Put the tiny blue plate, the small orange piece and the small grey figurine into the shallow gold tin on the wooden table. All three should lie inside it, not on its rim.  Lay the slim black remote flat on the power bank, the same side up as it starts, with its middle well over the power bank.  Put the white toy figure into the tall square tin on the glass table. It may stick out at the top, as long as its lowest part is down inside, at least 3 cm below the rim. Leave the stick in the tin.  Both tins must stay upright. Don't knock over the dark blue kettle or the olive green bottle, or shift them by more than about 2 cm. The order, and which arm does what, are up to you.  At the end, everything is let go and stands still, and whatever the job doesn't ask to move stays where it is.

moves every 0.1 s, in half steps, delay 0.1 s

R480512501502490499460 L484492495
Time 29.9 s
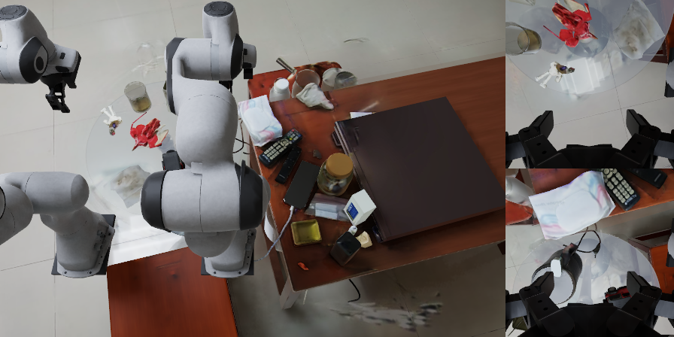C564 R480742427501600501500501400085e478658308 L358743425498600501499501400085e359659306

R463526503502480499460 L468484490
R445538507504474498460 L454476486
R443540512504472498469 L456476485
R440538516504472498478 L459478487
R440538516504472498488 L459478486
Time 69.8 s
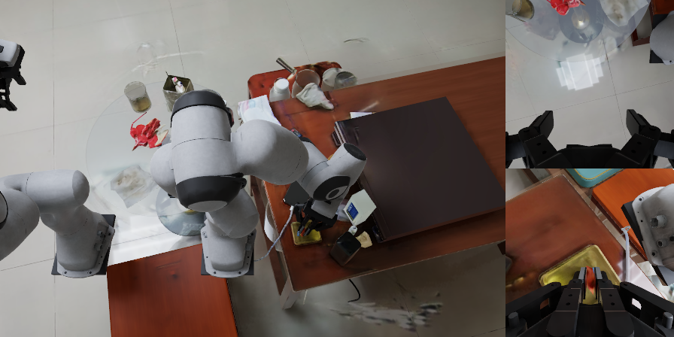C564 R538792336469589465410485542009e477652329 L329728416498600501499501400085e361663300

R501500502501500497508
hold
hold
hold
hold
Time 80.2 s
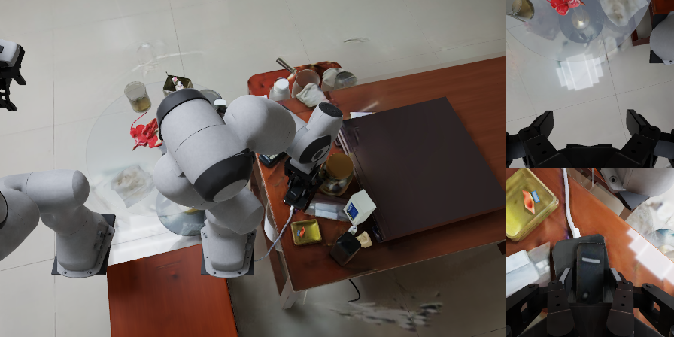C564 R535791371482595474419500558043e476651332 L329728416498600501499501400085e361663300

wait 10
R498482501
R498464501
R490452515500492500500
R480456526500484500500
R481470546502476499500
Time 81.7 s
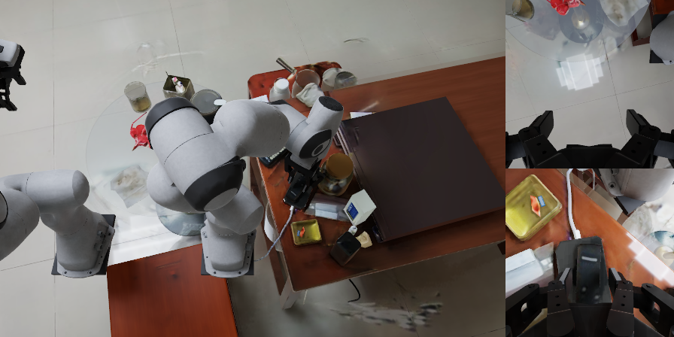C564 R535784373483595474416500555043e472652328 L329728416498600501499501400085e361663300

R493472556504474498500
R509480561506474499500
R517490561506472499500
R525506561508474498500
R529512559508478498500
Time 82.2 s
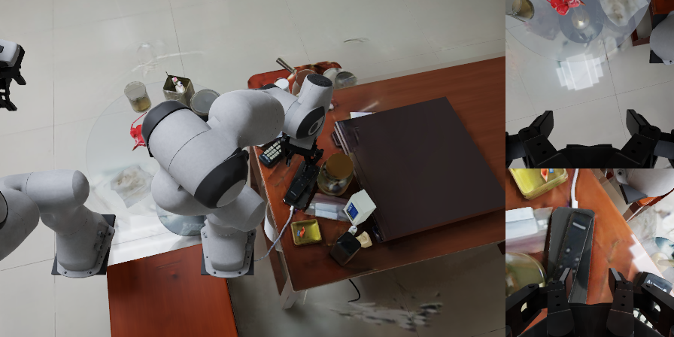C564 R535779388492597476405500532043e474652329 L329728416498600501499501400085e361663300

R534516552508480498500
R538518550506482499500
R542524546506484499500
R544528540507486501500
R528518524504492500500
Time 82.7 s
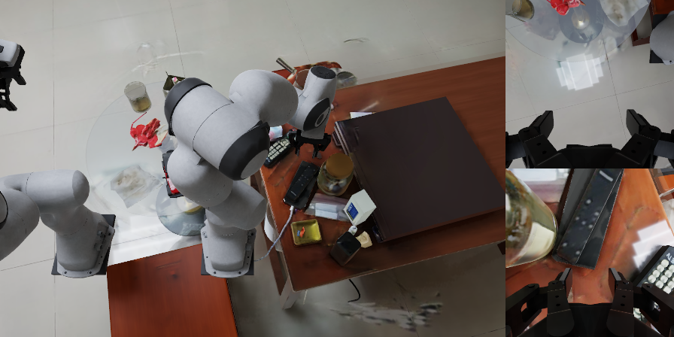C564 R545784401497598481401500515043e483651341 L329728416498600501499501400085e361663300

R524514515504496500500
R522512516504496498500
R528518515504496498500
R523518510500496500500
R516510509
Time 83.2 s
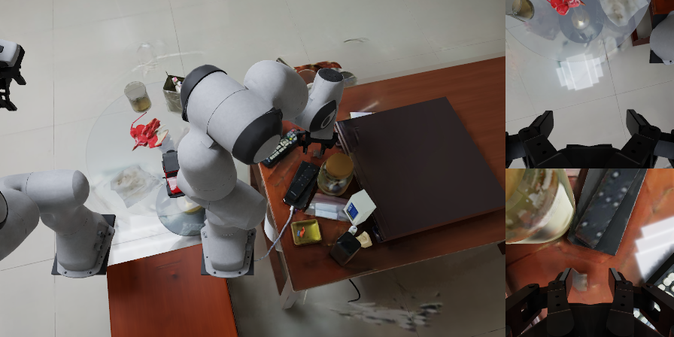C564 R551789405499599484401500510043e489651349 L329728416498600501499501400085e361663300

R514506506503498501500
R512508505
R511510503
R512510505
R514508506
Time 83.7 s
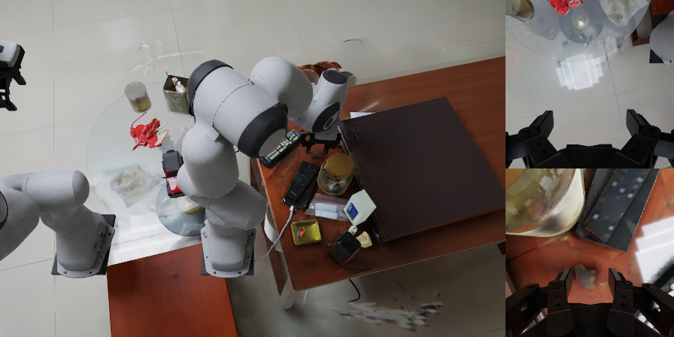C564 R554792406499599485400500509043e491652353 L329728416498600501499501400085e361663300

R510504502
hold
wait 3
R501504497
R500510496
R499516494502502499500
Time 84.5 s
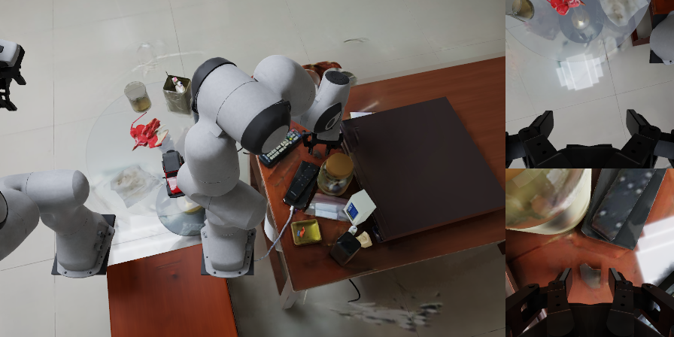C564 R556793406498599485400500509043e493653355 L329728416498600501499501400085e361663300

R501512497
R501510497
R499512498
R499512498
R502508499
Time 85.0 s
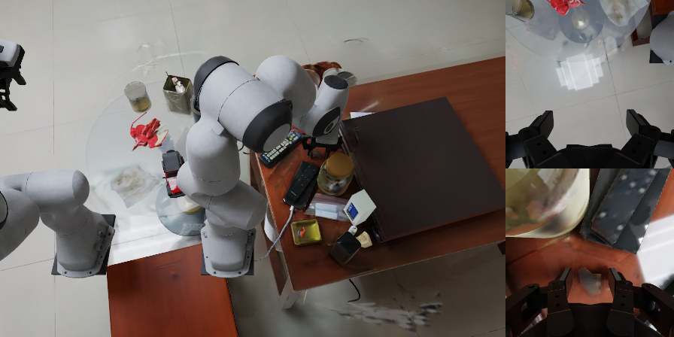C564 R556796405499599486400500510043e494653356 L329728416498600501499501400085e361663300

hold
R503500501498500501460
R500500500498500501460
R500500500500500500460
R498500501500500500470
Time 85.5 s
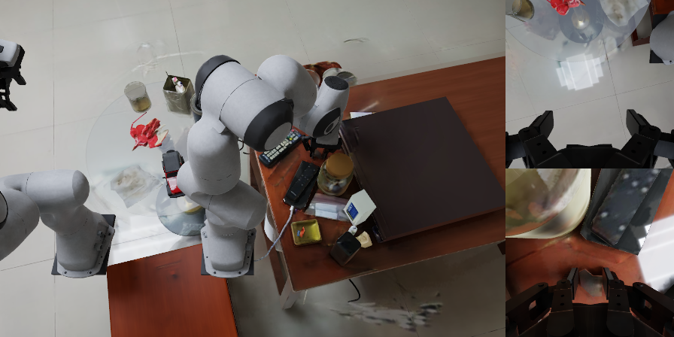C564 R556796405499599486400500510028e494653356 L329728416498600501499501400085e361663300

R498502501500500500473
R497502499500500500473
R497502499500500500473
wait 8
R499480503
R499460507
R485446501497506499490
R469450493496508500490
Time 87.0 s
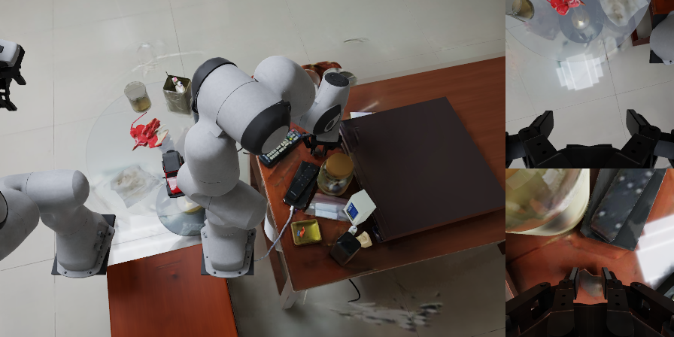C564 R555792406498599486401500511026e492652353 L329728416498600501499501400085e361663300

R457458478493514499490
R456456469492520497490
R460456453489526497490
R462460450491528496490
R469470442491532496490
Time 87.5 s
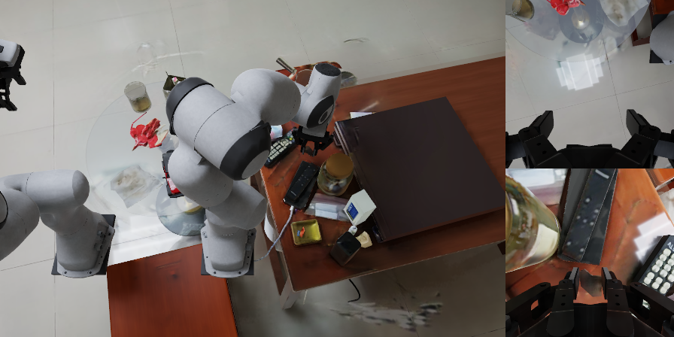C564 R545781399496598480404502528026e482651339 L329728416498600501499501400085e361663300

R472472438489536497490
R477478435489536497490
R481480438489536497490
R484486436491538496490
R486490435489538497490
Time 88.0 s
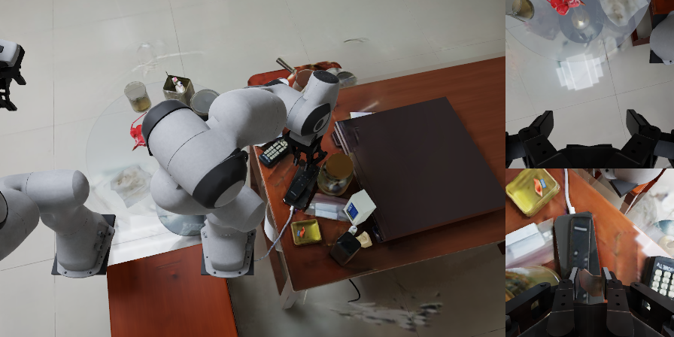C564 R538775384490596474419507558026e472652328 L329728416498600501499501400085e361663300

R491494437491536496490
R493498436492536497490
R498502431495534498490
R500506428497532499490
R505512427499532498490
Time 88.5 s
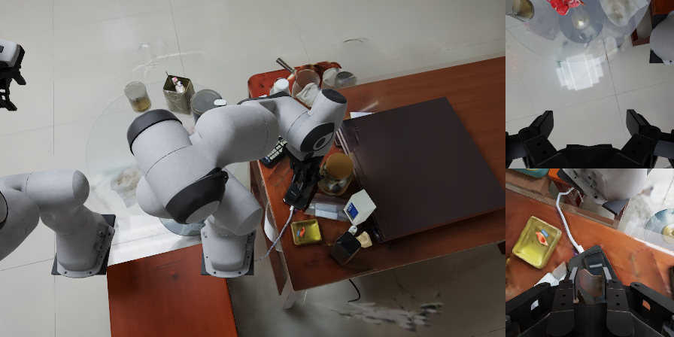C564 R535775367481594472443513581026e464654323 L329728416498600501499501400085e361663300

R507516431499530498490
R514520432499530498490
R516524433500530500490
R521526432500530500490
R522526439498528501490
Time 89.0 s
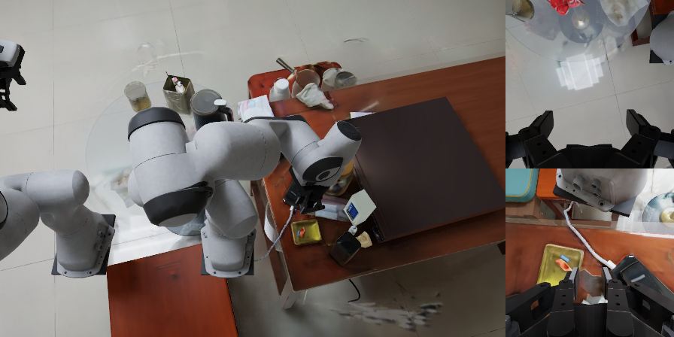C564 R537780349474594479469513594026e461655324 L329728416498600501499501400085e361663300

R516516462497516499490
R515512469500512500490
R515512469499514498490
R515514460500514500490
R512510476500508500490
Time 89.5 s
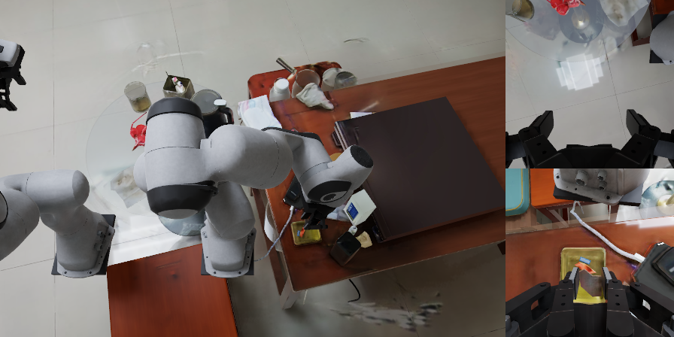C564 R540785339470594483485513598026e466653327 L329728416498600501499501400085e361663300

R509508484500506500490
R509508484500506500490e516496517
R510510481500506500490e519494519
R506506490
R504506498
